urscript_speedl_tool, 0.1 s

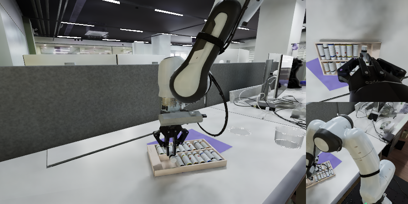R 60 318 520, 0 100 -2, -99 0 -16, 22. Camera 383, -1 23 97, 100 3 0

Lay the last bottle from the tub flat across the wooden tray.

speedl(in_tool([0.009, -0.001, 0.023, 0.00, 0.00, 0.00]), a=5)
rq_move(255)
